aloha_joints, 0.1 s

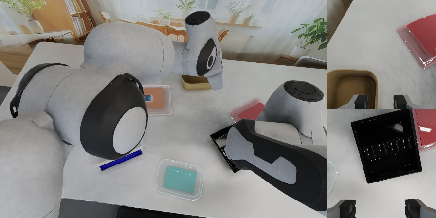R joints 1 -9 -4 -156 -6 141 25, 373 -242 161, -12 -5 -99, 37 -93 0, 54. L joints -9 48 -19 -85 -7 145 105, 687 -119 127, 11 -37 -92, -97 -25 -1, 27. Camera 137 2 768, 49 7 -87, 16 -99 1
[-0.160, 0.838, -0.333, -1.478, -0.120, 2.525, 1.839, 0.35, 0.024, -0.149, -0.069, -2.723, -0.097, 2.458, 0.439, 0.69]

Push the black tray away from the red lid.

[-0.145, 0.718, -0.340, -1.652, -0.142, 2.583, 1.804, 0.35, 0.022, 0.067, -0.073, -2.633, -0.163, 2.547, 0.364, 0.70]
